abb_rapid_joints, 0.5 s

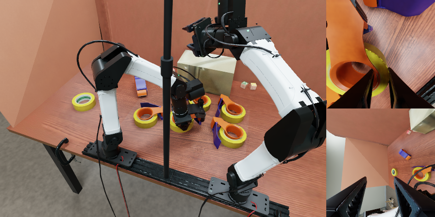R joints 41 74 91 -35 -18 74, 266 38 450, 51 81 -31, 0 -35 -94, 56. L joints -48 94 58 -43 0 12, 214 11 76, 13 -15 -98, -86 -50 -4, 28. Camera -396 -123 733, 70 26 -67, 35 -94 0
T_ROB_R: MoveAbsJ [41.0,74.4,91.0,-35.4,-17.6,73.8], vmax, fine, tool0;
T_ROB_R: g_MoveTo 55.9;
T_ROB_L: MoveAbsJ [-48.0,94.3,58.1,-42.6,-0.3,11.9], vmax, fine, tool0;
T_ROB_L: g_MoveTo 27.8;

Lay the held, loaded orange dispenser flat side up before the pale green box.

T_ROB_R: g_MoveTo 56.5;
T_ROB_L: MoveAbsJ [-45.2,96.2,55.1,-41.2,3.9,28.0], vmax, fine, tool0;
T_ROB_L: g_MoveTo 0.0;
